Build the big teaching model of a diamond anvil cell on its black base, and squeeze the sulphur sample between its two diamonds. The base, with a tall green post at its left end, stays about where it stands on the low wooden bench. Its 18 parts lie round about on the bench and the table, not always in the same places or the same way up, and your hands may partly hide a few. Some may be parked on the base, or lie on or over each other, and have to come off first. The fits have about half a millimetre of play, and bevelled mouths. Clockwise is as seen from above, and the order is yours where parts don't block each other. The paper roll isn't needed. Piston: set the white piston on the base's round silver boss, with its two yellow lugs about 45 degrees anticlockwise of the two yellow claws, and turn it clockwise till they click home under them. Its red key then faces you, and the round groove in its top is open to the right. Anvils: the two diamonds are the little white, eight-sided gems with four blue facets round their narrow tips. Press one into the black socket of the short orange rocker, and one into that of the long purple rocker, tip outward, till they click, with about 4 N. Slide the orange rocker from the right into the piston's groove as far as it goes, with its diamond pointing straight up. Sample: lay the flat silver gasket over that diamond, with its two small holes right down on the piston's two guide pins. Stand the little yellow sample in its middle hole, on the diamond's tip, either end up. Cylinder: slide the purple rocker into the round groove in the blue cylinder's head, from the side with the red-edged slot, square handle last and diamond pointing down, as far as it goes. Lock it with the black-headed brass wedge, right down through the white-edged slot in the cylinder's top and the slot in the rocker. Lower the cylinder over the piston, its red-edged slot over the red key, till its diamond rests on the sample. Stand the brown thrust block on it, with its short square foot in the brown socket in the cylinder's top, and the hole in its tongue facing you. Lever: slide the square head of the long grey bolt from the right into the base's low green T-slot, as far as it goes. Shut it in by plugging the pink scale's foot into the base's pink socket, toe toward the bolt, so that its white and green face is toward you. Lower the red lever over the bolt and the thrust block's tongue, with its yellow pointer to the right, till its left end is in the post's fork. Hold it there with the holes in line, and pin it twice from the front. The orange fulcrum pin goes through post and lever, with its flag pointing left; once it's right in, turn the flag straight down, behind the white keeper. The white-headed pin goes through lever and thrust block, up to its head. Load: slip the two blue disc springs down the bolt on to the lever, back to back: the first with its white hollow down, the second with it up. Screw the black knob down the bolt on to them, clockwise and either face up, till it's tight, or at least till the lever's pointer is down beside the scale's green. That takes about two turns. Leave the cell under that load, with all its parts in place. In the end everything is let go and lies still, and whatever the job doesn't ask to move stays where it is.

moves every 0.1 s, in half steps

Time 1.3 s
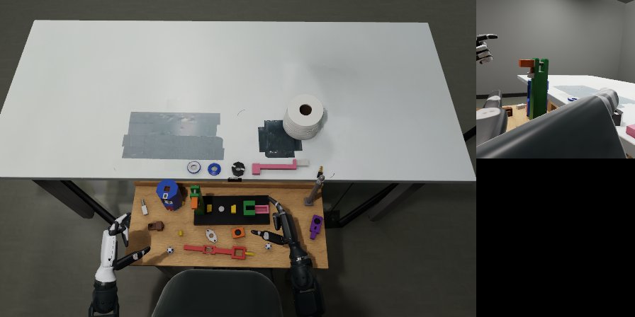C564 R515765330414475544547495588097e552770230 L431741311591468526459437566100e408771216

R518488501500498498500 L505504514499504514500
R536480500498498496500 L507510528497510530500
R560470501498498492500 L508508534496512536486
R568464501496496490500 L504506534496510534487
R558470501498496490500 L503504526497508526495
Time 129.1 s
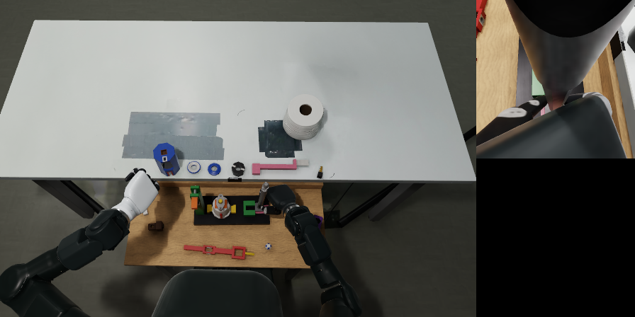C564 R516786345434575507506496600015e566757266 L428746341479595525579501562024e370722276

R508504494
R508504498
R510504500
R510504500
R510504500
R508502500
R506502500
R504502500
hold
R504502500
R506504500
R500502502
R494500502
R486500503
R484498503
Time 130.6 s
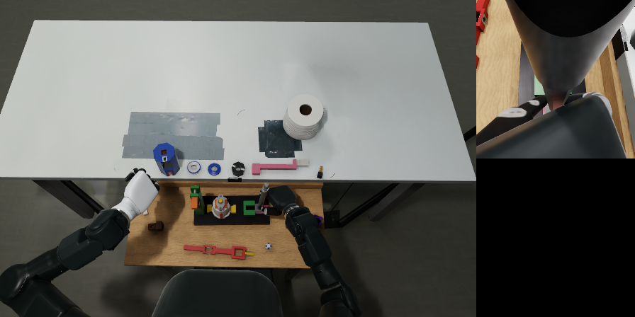C564 R516786345434575507505496600015e566757266 L428746341479595525579501562025e370722276

R488496503
R490498500
R490498500
R490498500
R490498500
R490498500
R492498500
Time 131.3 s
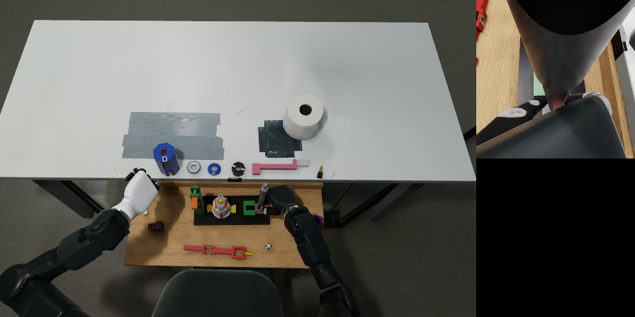C564 R516786345434575507506496600015e565757266 L428746341479595525579501562025e370722276

R492498500
R492498500
R504498502
R512498503502502500490
R512500503
R512502499500500502490
R512502497498498502490
R504502500
R498500502
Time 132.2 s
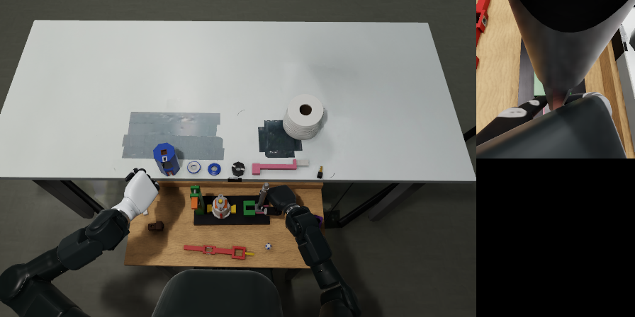C564 R516786345433574506505496600015e566757266 L428746341479595525579501562025e370722276

R492498502
R490498500
R486498501
R488498501
R490500498
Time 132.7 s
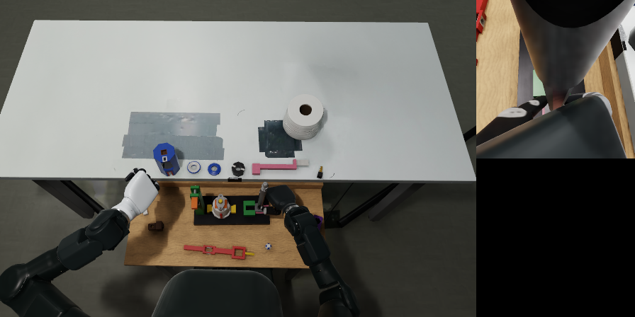C564 R516786345434575507507497600015e565757266 L428746341479595525579501562025e370722276

R492500498e488506499
R492500498
R492500498
R492498498
R492498498
R492496500
R498498500
R504500500500500506490
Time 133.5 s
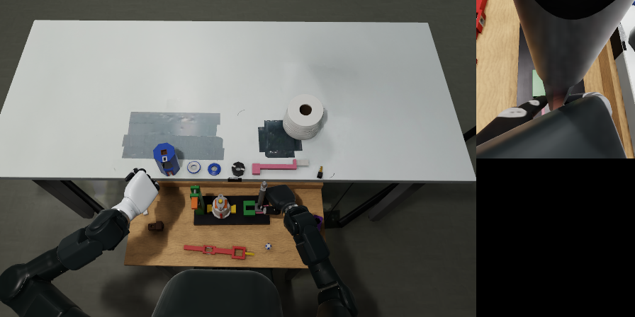C564 R516786345434575506506497600015e564758266 L428746341479595525579501562025e370722276

R510502500500502506490
R514502499
R512502499
R512502499
R512502501
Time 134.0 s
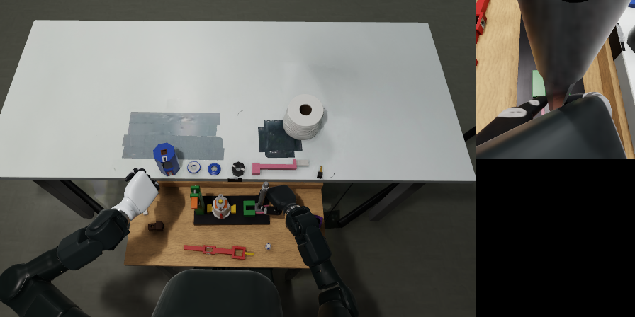C564 R516786345432573507507497600015e564758265 L428746341479595525579501562025e370722276

R510502502
R510502502
R510502500
R508502500
R504502500
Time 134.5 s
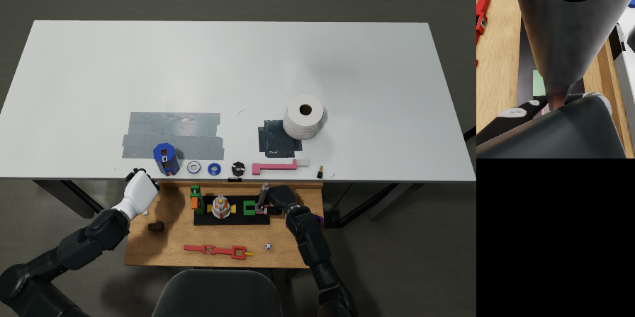C564 R516786345432573507506497600015e565758265 L428746341479595525579501562025e370722276

R504502500
R504502500
hold
R500498496500498498490
R498496492502494494490
R498496494502494496490
R498496498
R498496500
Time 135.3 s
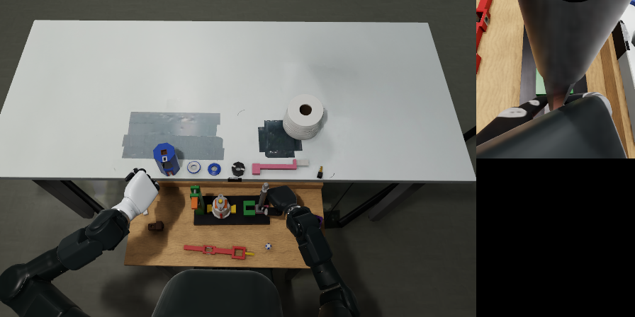C564 R516786344433574505504497600015e565758265 L428746341479595525579501562025e370722276

hold
R498496500
R496496500
R498496500
R498498500
R498498502
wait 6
R494500500
R488498501
R484498501
R482498501
R482500501
R478500499
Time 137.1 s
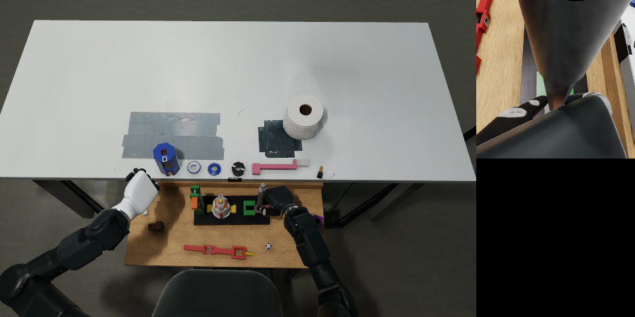C564 R515786344434575505504496600015e564758265 L428746341479595525579501562025e370722276

R474500499
R472500497
R476498499
R476500499e474508499
R476500499e470510499
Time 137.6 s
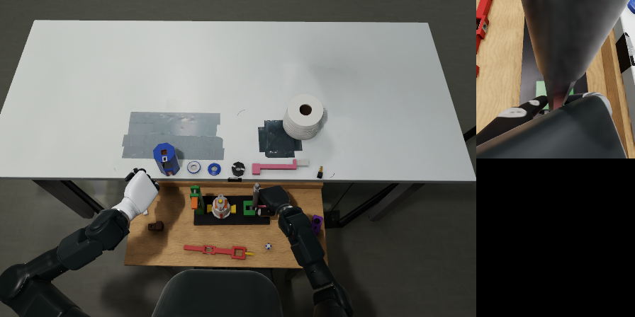C564 R511786344434575505504496600015e561759266 L428746341479595525579501562025e370722276

R478498499
R480496499
R482496499
R484496499
R488496499
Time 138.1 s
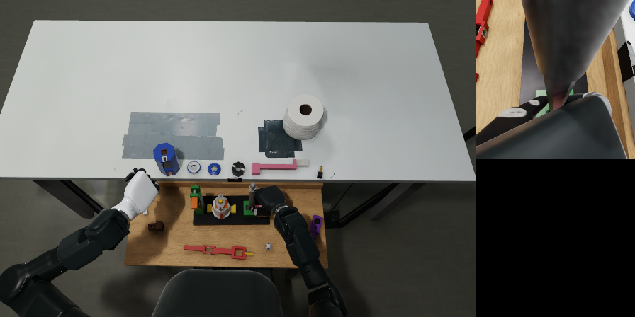C564 R508786344434575505504496600015e558760266 L428746341479595525579501562025e370722276

R492496498
R494498498
R494496498
R496498498
R496498500
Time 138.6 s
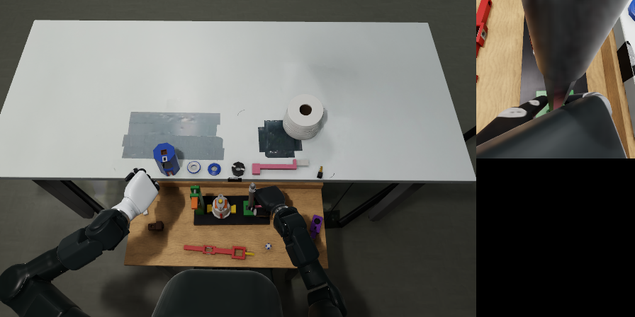C564 R508786344434575506505497600015e557760266 L428746341479595525579501562025e370722276

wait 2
R496500498
R496502500
R496502500
R496502498
R496502498
R496502500
hold
R496500500
R496500498
R496500498
R502500502
R508500504500502498490
R512500505
R512500507
R512500507500502498522
R512498505500502498522
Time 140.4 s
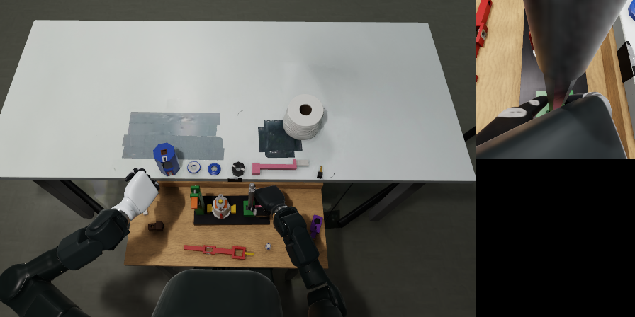C564 R507786344434575505504497600020e557760266 L428746341479595525579501562025e370722276

R510498506502502498515
R514500505502504498506
R512502503
R508502502
R506500502
R504500502
R504500502
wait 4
R514482499
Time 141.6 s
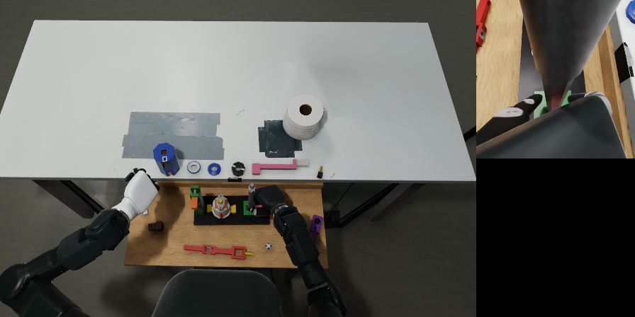C564 R508785345434575506504496600028e558759266 L428746341479595525579501562025e370722276

R528466497
R549454484498500496500
R563452471498500494500
R556474451500502492515
R545500436498502490515e526516445
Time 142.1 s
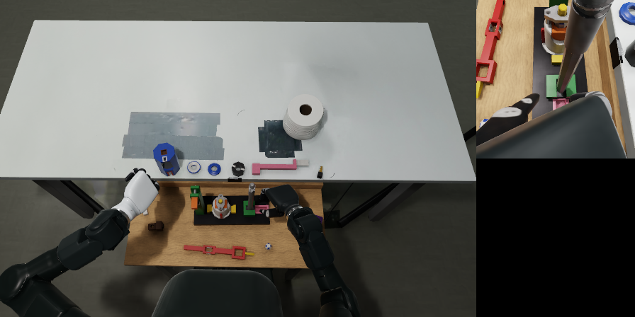C564 R517775341436577507504494600034e565758265 L428746341479595525579501562025e370722276

R533522428494500490509e515522439
R523528427494502492500
R519532423496500492500
R519534425496500492500
R517544425494500492500
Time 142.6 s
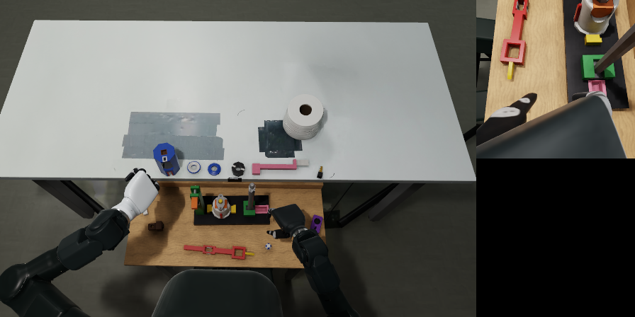C564 R523780324443582506504495600039e569762250 L428746341479595525579501562025e370722276

R513546431494502492500
R511544437494502492500
R506528458494500496500
R501528472
R499530480498500496500e483510473
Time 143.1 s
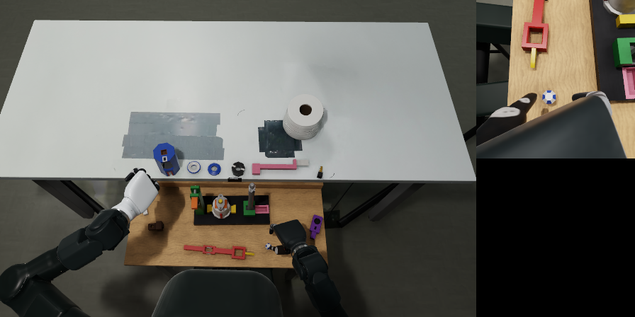C564 R525786314446584504505498600039e570764240 L428746341479595525579501562025e370722276

R497532482e479512475
R491530480
R493522486
R494520490
R494520494498500498500
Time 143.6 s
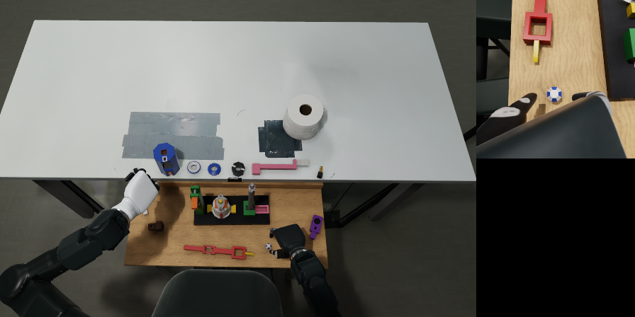C564 R525791312448585505505497600039e568765236 L428746341479595525579501562025e370722276

R494520496
R492520496
R494516496
R494510494
R496506496
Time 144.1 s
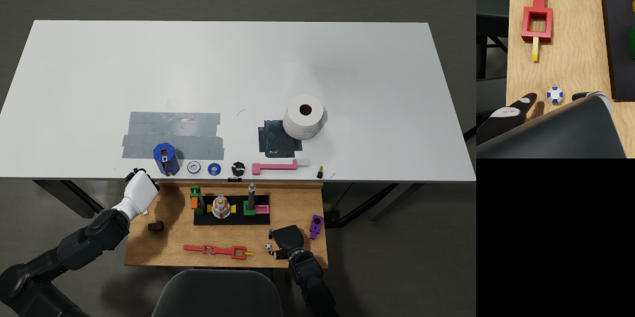C564 R525794312449586505505498600039e567766235 L428746341479595525579501562025e370722276

R496504498
R496504496
R496504496
R496502498
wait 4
R498508500
R498516500
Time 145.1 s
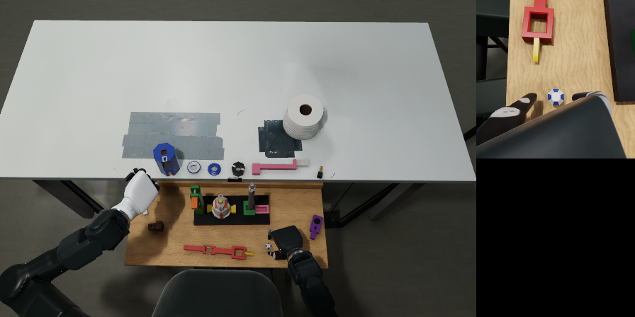C564 R524795312449586504505498600039e566766235 L428746341479595525579501562025e370722276

R498514500
R498514498
R496514498
R496516498
R496516498
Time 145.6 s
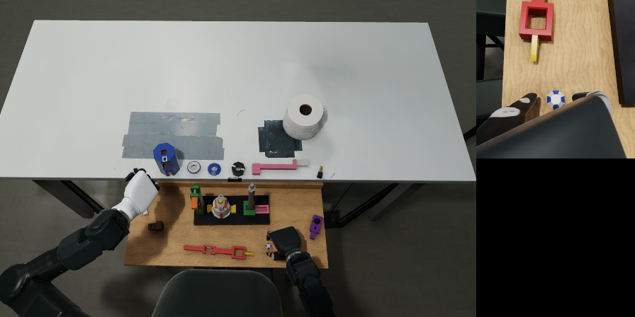C564 R523799312449586504505498600039e565766235 L428746341479595525579501562025e370722276

R498510500
R500506498
hold
R500500500500500500460
R500500500500500500460
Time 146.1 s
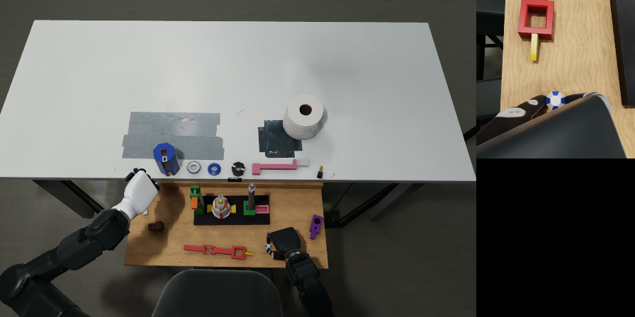C564 R523800312449586504505498600019e565766234 L428746341479595525579501562025e370722276

R500500500500500500485
R500500500500500500485
R500500500500500500485
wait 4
R504474502
R506448506
R533430523502508502490
R562424539504516502490
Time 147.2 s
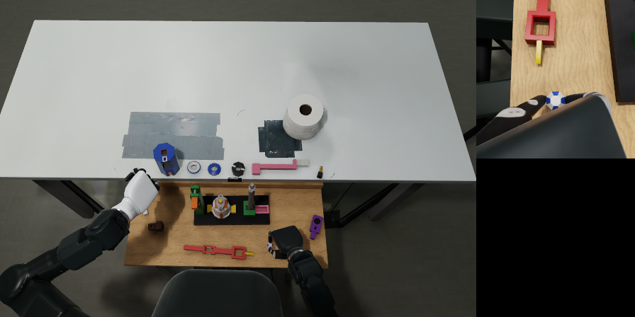C564 R526792312448586503507501600019e567766237 L428746341479595525579501562025e370722276

R578446545504518498490
R574464543504514498490
R572476539502514498490
R551486526500510498490
R551488526500510500490
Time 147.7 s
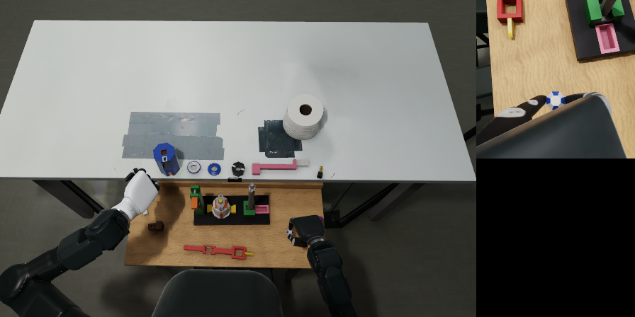C564 R540786320450586510518499598019e573762242 L428746341479595525579501562025e370722276

R559488529500512500490
R576486537500514498490
R551486528502508498490
R553490530502510498490
R559496531502512500490e515490513
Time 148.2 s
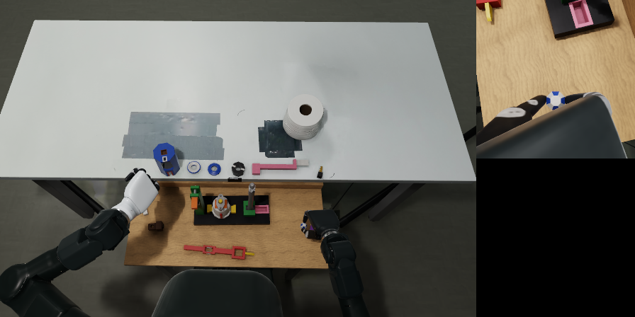C564 R552785326451586514527500596019e578759244 L428746341479595525579501562025e370722276

R570496535502514500490
R547496524502508500490
R535506516500506500490
R531514515500506500490
R531518513500508500490
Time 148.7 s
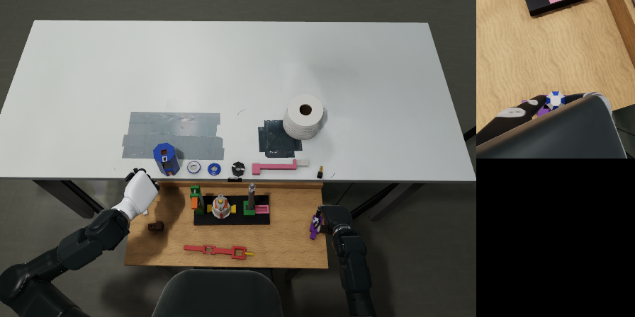C564 R562787331452586517533500594019e580758246 L428746341479595525579501562025e370722276

R524514509502506500490
R518508507
R508510504
R504512502
R500514500
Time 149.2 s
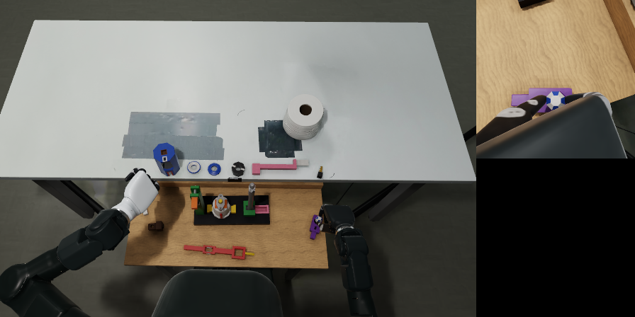C564 R565790332453586519535498594019e580758246 L428746341479595525579501562026e370722276

R500514500
R500516500500502500490
R498512498
R498508498
hold
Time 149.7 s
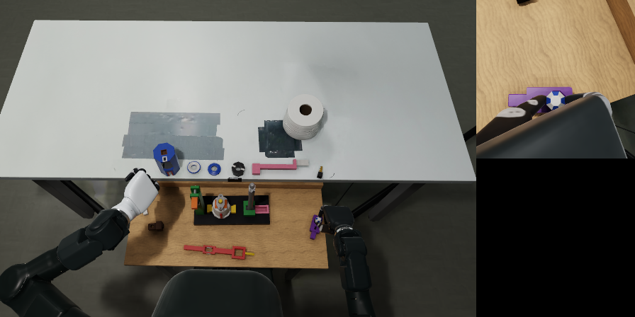C564 R565792333453586520536498593019e579758246 L428746341479595525579501562026e370722276

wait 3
R498500504
R498502506500502500490
R498506504
R498510500
R500514498
